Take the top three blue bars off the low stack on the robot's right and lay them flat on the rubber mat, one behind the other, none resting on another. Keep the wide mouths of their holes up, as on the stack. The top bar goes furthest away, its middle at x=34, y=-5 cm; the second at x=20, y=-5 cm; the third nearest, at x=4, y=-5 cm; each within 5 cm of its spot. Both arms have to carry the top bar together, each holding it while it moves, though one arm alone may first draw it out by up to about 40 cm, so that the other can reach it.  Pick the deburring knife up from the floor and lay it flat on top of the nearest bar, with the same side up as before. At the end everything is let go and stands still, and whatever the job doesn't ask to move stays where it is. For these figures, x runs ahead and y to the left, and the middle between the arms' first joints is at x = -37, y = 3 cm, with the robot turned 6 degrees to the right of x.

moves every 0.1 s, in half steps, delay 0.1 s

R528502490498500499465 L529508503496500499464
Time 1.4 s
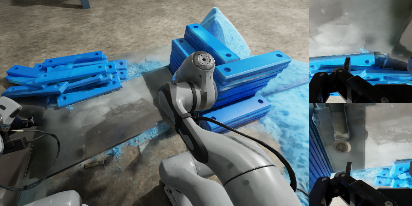C551 R520645385483588545405499468087e554603238 L367646335484588545405499470087e427603196

R557504480496498499465 L556514507495500496464
R574506473495496496468 L572518510495498496467
R567506473495496496477 L567516507495498496478
R564508476495498496487 L567518507493498496487
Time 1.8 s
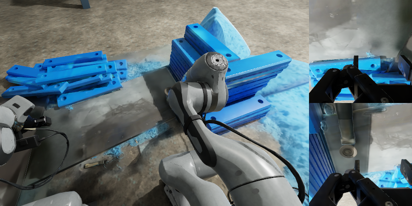C551 R531646381484589542406499467061e553607235 L378649336486590542405500469059e426603196

R568506477496498499500 L568516509493498496500
R569506476496498499500 L567516508493498496500
R569506476494496498500 L567518508493498496500
R566506477495496496500 L567516508495500496500
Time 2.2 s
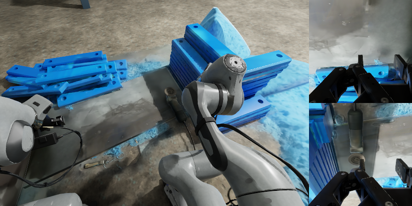C551 R545647377485591539406499465052e552610232 L392653338488592538405501468051e425603196

R567504479495498496500 L568516511494500498500
R569508482495498496500 L568518509493498496500
R570508484494498498500 L566518510493498496500
R571508489494496498500 L566516510493498496500
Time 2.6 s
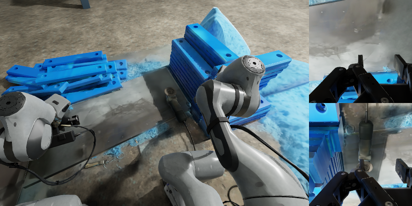C551 R559648372486592536407500464052e550610231 L406656340491594534405502468051e423601197

R571508493494496498500 L567516508493498496500
R569508493494498498500 L568516509492498498500
R571508495495498496500 L567516508492500498500
R571508500495500496500 L568516509493500496500
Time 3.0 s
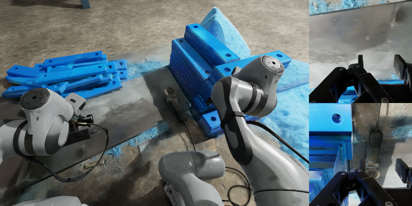C551 R573650371487594533407500462052e551607234 L419660341493595529406503467051e422596201

R571510501495500496500 L567516508493498496500
R572510506 L566516510495498496500
R570510510497500495500 L568518511495498496500
R570510510 L568518511495498496500
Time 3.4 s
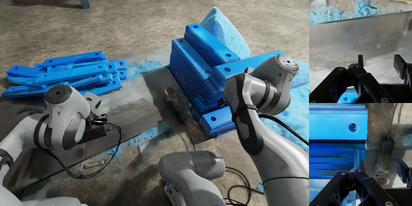C551 R587652371489595530407502462052e553602239 L433663343495597525406504466051e421591207

R569510515497500497500 L568518511493498496500
R570510518497500497500 L568516511493498496500
R569512520 L566516510493500496500
R567512519497500497500 L566516510495500496500
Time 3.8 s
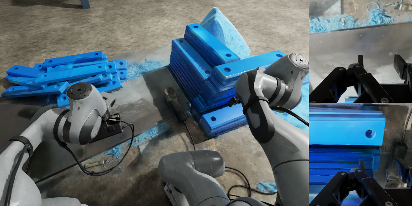C551 R602654374492596528407503463052e556596246 L447667345498598520406505465051e421586215

R570510518497500497500 L568518511495498496500
R569510520497500495500 L568518511493498496500
R569510522497500495500 L568518511493498496500
R567512519 L565516512493498496500
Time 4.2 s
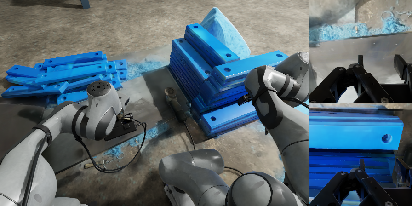C551 R615656377495596526407505463052e560591254 L461670346500599516407506465051e422582224

R564510518497500497500 L560516510
R539506515 L539510508496500499500
R530506512 L529508507
R531506510498500499500 L528506505496498499500
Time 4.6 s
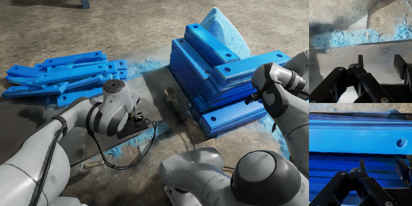C551 R626658380497597525407506463052e564588262 L471673348502599513407507464051e424579232

R535506509 L532508504
R525502512 L523506505
R521502507 L517506505498500499500
R518504502 L515506505
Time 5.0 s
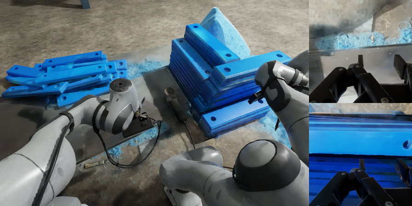C551 R632659382497597524407506463052e566587267 L477674348503599511407507463051e424578236

R515504505501500498500 L513506506
R514502509 L513504504
R517504505 L516504503498500499500
R515502505 L513504504
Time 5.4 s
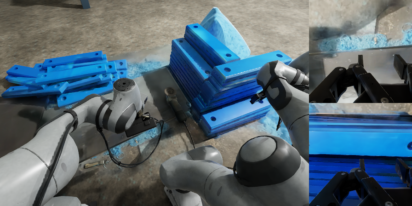C551 R635660383498597524407507463052e567586268 L480675349504599510407507463051e424578239

R508502502 L505504504
hold
hold
hold
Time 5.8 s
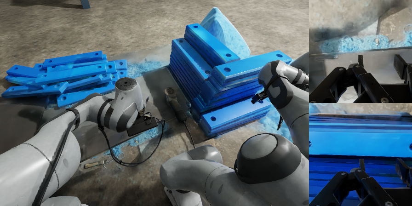C551 R636660383498597524407507463052e568586269 L481675349504599509407507464051e424577241

hold
R519512512498500499500 L527508508
R538524527 L556516516498500499500
R545530535 L571520522
R544526535499500497500 L563518526499498497500
R545528529 L562516524
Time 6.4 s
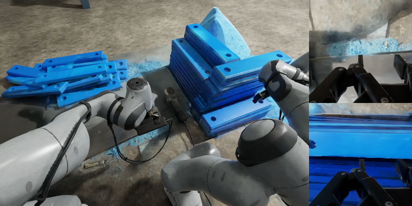C551 R642664387498597523407507463052e570585277 L490678351504600508407507463051e425576249

R543528528 L566518517499500497500
R543528530 L565518521
R545528531 L563518526
R543528530498500499500 L564518522499500497500
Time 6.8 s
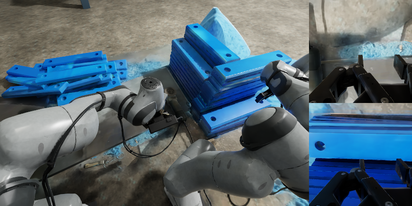C551 R650669393500597523407508464052e576586285 L503681355506599508408509463051e423577265

R542530532 L565518521
R547530530 L563518520
R545530529498502499500 L563518520
R543530528 L562518522498500499500
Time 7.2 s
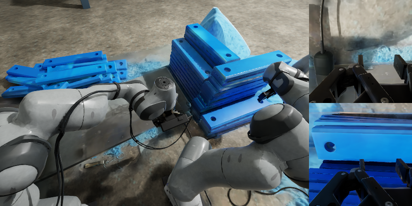C551 R660676400500597523407509464052e586592292 L518686359508599508408510463051e421582287

R543528530 L564518524
R543530530498500499500 L563520520
R545532529 L563520520498500499500
R543532530 L564518522
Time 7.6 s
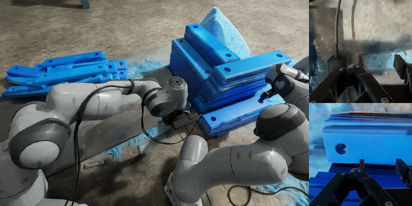C551 R669682406501598522407509464052e595600298 L531689363509599507408511463051e426590300

R541530530498500499500 L560518523
R543532530 L562520522498500499500
R543530528496500499500 L565518521
R543530528 L562520524
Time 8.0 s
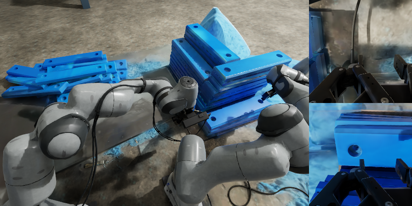C551 R678688412502598522407510464052e601608305 L544693367510599506408512463051e434599307

R539532529 L562524522498500499500
R538532527 L564524524
R529528520498502499500 L550520522
R525526521 L545520518
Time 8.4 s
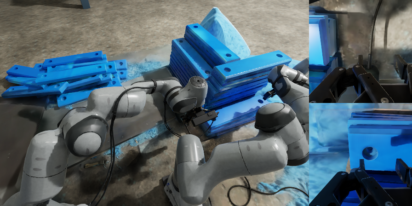C551 R686693417502598521407510464052e606617312 L557697371511599505408512463051e444610312

R521524519 L537516516
R522526517 L534518517
R514518509 L520514510
R510514507 L514510509
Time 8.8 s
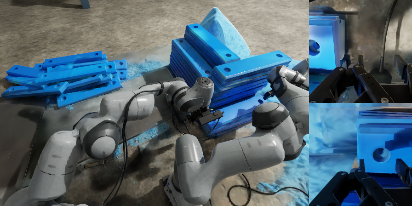C551 R690698421503598521407510465052e608623318 L564700374511599505408512463051e452619312

R508512507 L512508510
R510518509 L518514510
R508518507 L517514507
R509512505 L513510506
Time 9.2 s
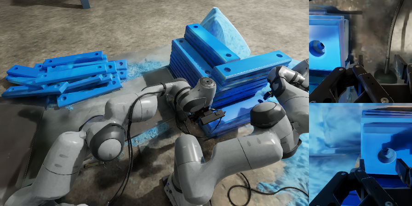C551 R692700423503598521407510464052e608626321 L567702375511599505408512463051e456623312

R507512504 L510508507
R506514506 L510510507
R506514506 L511510506
R503510503 L505506504
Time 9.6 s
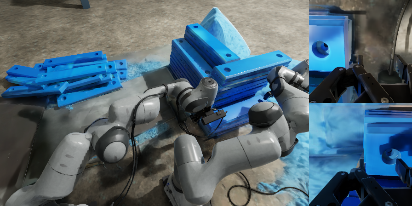C551 R693701423503598521407510464052e608628323 L569703376511599505408512463051e458627312

R500506500 L501504503
R498506499 L497504501
R499506497 L497504501
R499506497 L498504499
R500504500 L498504499
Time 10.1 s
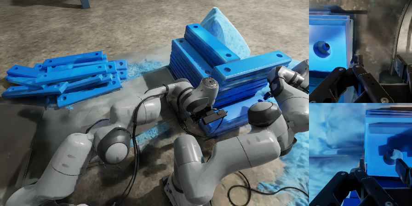C551 R694702424503598520407510464052e608630324 L570703377511599505408512463051e459628312

hold
hold
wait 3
R498522506
R499544510
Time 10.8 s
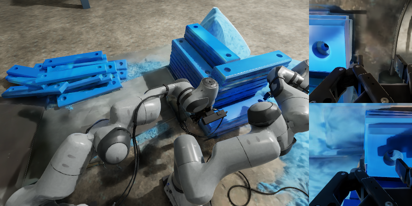C551 R693702424503598520407510464052e609631324 L570704377511599505408512463051e459628312

R501548511
R504532508
R503518505
R502522507
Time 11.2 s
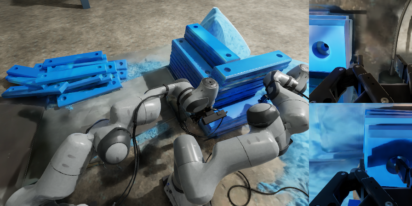C551 R693710425502598520407510464052e609634325 L570704377511599505408512463051e459628312

R503520505501500498460
R504506501501500498460
R503494499500500500460
R500496500500500500461
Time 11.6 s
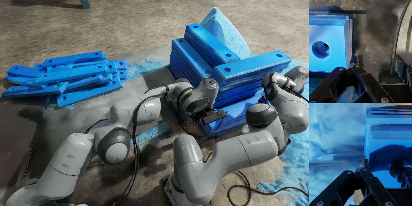C551 R694713426503598520407510464039e609636326 L570704377511599505408512463051e459628312

R496498499500498500467
R496498499500498500467
R496500499500498500467
hold
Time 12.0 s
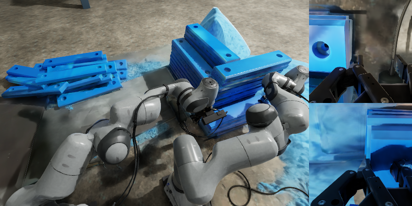C551 R694713426503598520407511464034e609636326 L570704377511599505408512463051e459628312

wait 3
R498496499
R498492499
R489488496
R482484492
R467486485
R459490483
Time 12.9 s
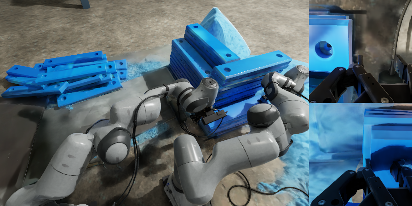C551 R692712425503598520407510464034e609633324 L570704377511599505408512463051e459628312

R454494481
R459494485
R466492487
R481494494
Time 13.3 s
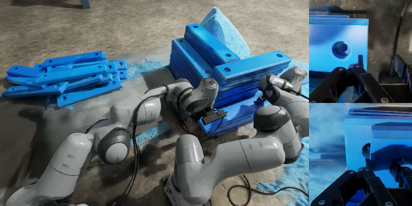C551 R684712422503598520407510463034e609626316 L570704377511599505408512463051e459628312

R483494495
R483494495
R479494493
R481494494
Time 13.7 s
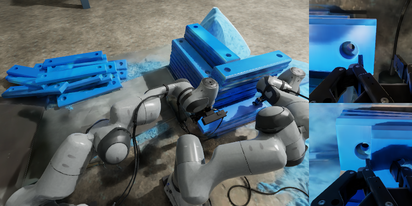C551 R681712420503598520408510463034e609623313 L570704377511599505408512463051e459628312

R485494495
R483494495
R483496495
R488494498
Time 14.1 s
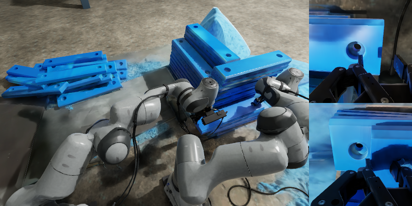C551 R678712419503598520407510463034e608621311 L570704377511599505408512463051e459628312

R494496500
R497494501
R497494501
R497494501
R497494501
R497496501
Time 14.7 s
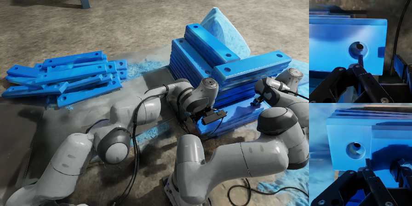C551 R677711419503598520408510463033e608620310 L570704377511599505408512463051e459628312

hold
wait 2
L505522497
L510544495
L511550497
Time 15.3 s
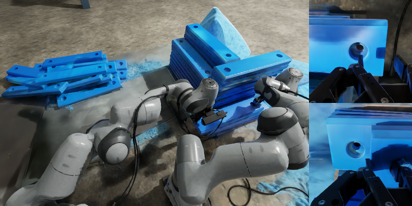C551 R677711419503598520407511464033e608620310 L570704377511599505408512463051e460629312

L506534502
L501518504
L501522503
L504518501500500500460
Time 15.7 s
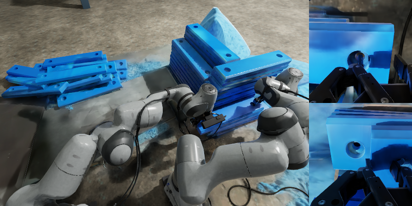C551 R677711419503598520407510464033e608620310 L571713376511599504408512463051e461633312

L501506503501500498460
L499494502500500500460
L501496503501500498461
L506496502501500498464
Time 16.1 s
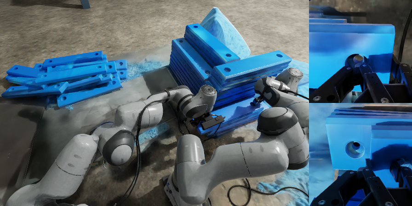C551 R677711419503598520407510464033e608620310 L571715376510599504408511463035e461634312

L506496502501500498464
L506496502501500498464
L506496502
L506496502
L506496502
L506496502
R502496501 L506490502
R502492501 L506482502
R499480497 L503466499
R496468492 L500450494
